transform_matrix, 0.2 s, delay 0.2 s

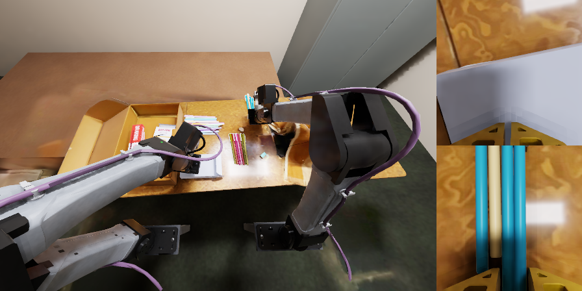R 488 -192 13, 56 -1 -83, -1 -100 0, 14. L 245 99 42, 27 -6 -96, -18 -98 1, 0. Camera 53 2 565, 46 -2 -89, -3 -100 1
right matrix: 0.825 -0.012 0.564 0.488 -0.010 -1.000 -0.007 -0.192 0.564 0.000 -0.826 0.013; gripper: 0.014
left matrix: 0.947 -0.178 0.268 0.245 -0.168 -0.984 -0.061 0.099 0.275 0.013 -0.961 0.042; gripper: 0.000

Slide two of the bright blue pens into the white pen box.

right matrix: 0.798 -0.012 0.602 0.483 -0.013 -1.000 -0.002 -0.193 0.602 -0.006 -0.798 0.040; gripper: 0.010
left matrix: 0.956 -0.178 0.235 0.238 -0.172 -0.984 -0.043 0.104 0.239 0.001 -0.971 0.031
